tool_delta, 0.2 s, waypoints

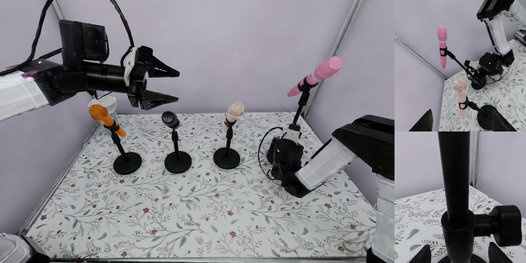R 344 481 508, 47 11 87, 88 0 -48, 60. L -60 182 383, 98 19 10, -4 61 -79, 61. Camera 579, -1 64 77, 100 1 0

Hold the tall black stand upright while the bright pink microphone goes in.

R504497501502501498501 L500500500500500500499
